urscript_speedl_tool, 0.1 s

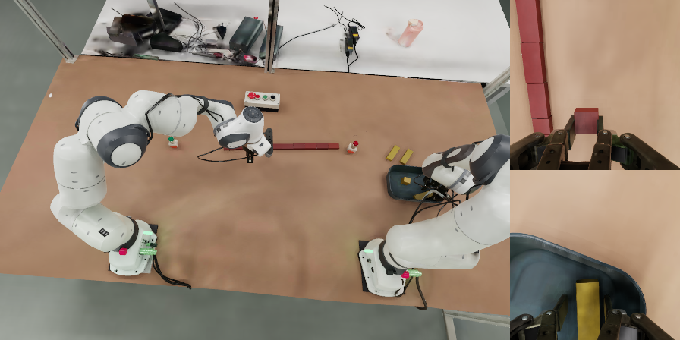R 814 1157 376, 3 99 -12, 28 -12 -95, 48. L -8 1115 537, -3 100 1, 1 1 -100, 28. Camera 1178, 1 92 39, 100 -2 0

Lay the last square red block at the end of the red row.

speedl(in_tool([0.000, 0.000, 0.000, 0.00, 0.00, 0.00]), a=5) # right
rq_move(117) # right
speedl(in_tool([-0.250, -0.142, 0.012, -0.01, 0.02, 0.02]), a=5) # left
rq_move(254) # left
